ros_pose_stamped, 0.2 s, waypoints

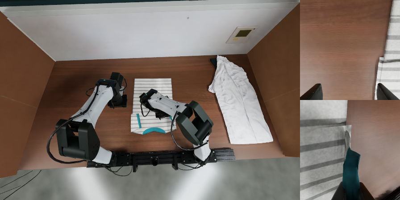R 247 -101 74, -5 -57 -82, 4 -82 57, 11. L 305 201 109, -2 2 -100, 0 -100 -2, 50. Camera 62 26 804, 37 -1 -93, -4 -100 -1
right_pose: {position: {x: 0.2472, y: -0.1011, z: 0.0744}, orientation: {x: 0.954, y: 0.011, z: -0.032, w: 0.299}}
right_gripper: {position: 0.0112}
left_pose: {position: {x: 0.3053, y: 0.2007, z: 0.1095}, orientation: {x: -1.000, y: -0.001, z: 0.012, w: 0.012}}
left_gripper: {position: 0.0501}

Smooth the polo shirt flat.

right_pose: {position: {x: 0.2445, y: -0.0968, z: 0.0607}, orientation: {x: 0.945, y: 0.006, z: -0.037, w: 0.325}}
right_gripper: {position: 0.0001}
left_pose: {position: {x: 0.3026, y: 0.2007, z: 0.1105}, orientation: {x: -1.000, y: 0.001, z: 0.011, w: 0.002}}
left_gripper: {position: 0.0506}
